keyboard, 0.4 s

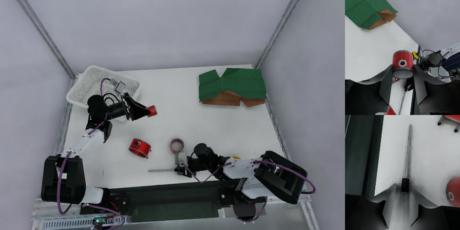R 28 940 213, -86 50 -3, -4 0 100, 29. L -107 711 414, 94 0 35, 26 -67 -69, 41. Camera 959, 0 88 48, 100 0 0

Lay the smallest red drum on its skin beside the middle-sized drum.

R> d5 r43 w12 k4 e1 j3 L> x41
